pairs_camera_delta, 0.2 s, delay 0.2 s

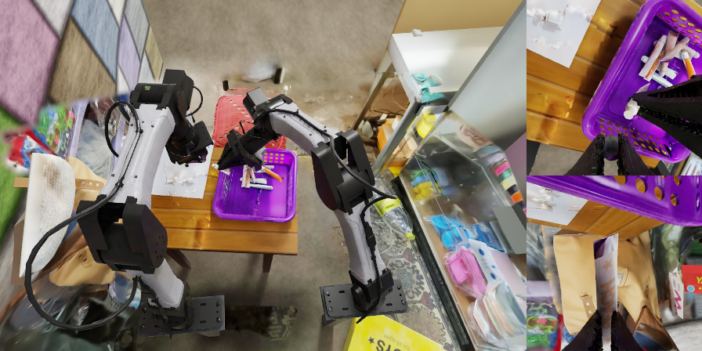R -113 -26 845, -78 57 26, 42 78 -47, 8. L -156 -45 782, 16 37 92, 90 -44 2, 11. Camera 855, -1 -50 -87

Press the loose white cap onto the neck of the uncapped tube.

R: grip=-6 | L: position x=+16 y=+6 z=+11 rotation rx=-3.9 ry=+1.3 rz=-1.0 grip=-5
